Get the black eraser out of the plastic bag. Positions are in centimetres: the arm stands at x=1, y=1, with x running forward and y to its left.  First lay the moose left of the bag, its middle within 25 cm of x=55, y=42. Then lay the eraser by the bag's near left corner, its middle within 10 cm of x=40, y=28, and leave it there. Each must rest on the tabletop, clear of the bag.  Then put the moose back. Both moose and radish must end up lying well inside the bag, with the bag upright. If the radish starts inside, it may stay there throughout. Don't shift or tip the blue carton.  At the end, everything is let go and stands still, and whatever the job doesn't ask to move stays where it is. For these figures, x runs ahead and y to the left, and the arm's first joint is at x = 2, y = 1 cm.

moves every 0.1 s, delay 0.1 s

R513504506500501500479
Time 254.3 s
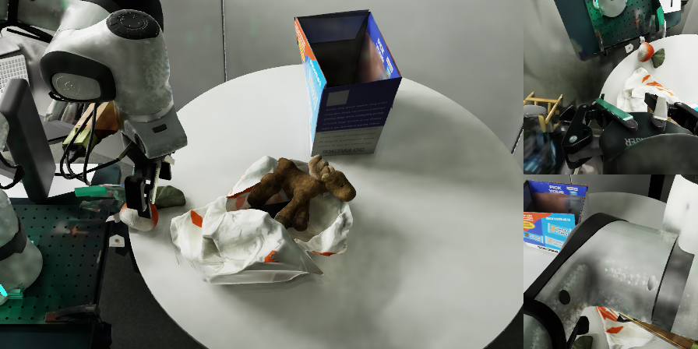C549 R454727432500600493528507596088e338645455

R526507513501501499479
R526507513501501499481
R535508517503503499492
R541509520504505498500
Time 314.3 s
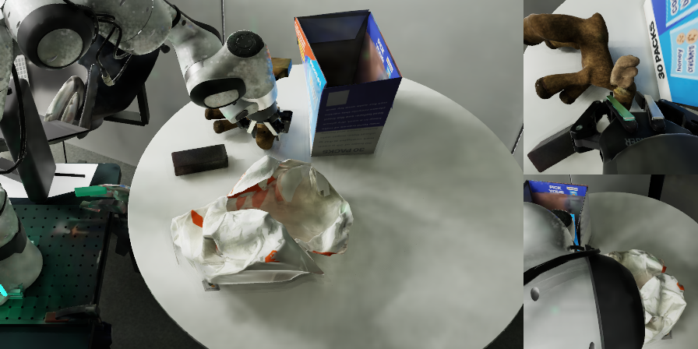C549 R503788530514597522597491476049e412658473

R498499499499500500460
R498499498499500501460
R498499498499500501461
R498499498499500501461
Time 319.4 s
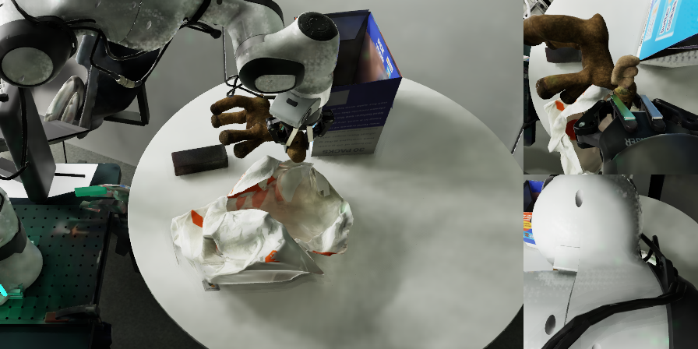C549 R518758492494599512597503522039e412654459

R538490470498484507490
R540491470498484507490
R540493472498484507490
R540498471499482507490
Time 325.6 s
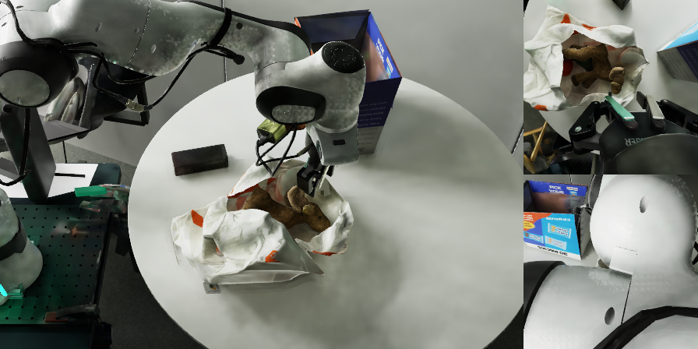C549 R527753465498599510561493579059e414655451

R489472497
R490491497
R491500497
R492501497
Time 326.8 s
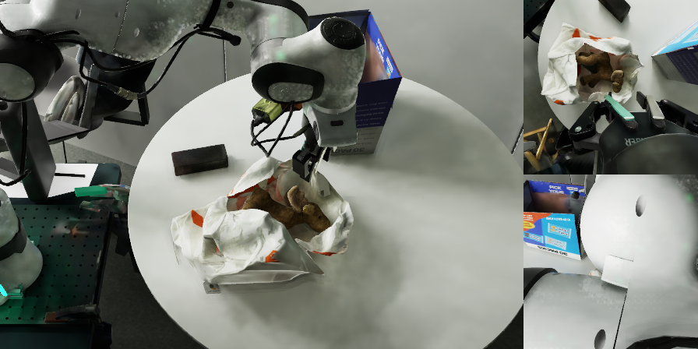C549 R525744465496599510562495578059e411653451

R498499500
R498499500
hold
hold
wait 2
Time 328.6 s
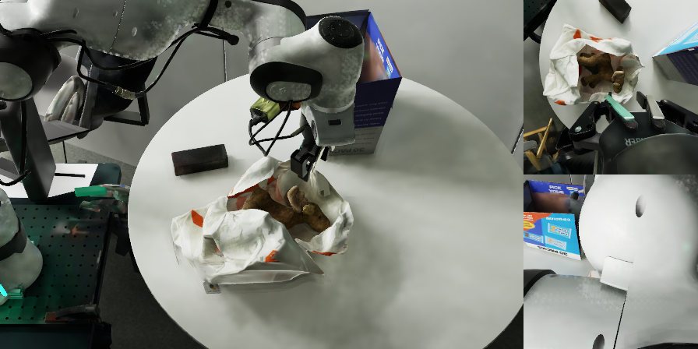C549 R524744465496599510562495578059e410652451

done
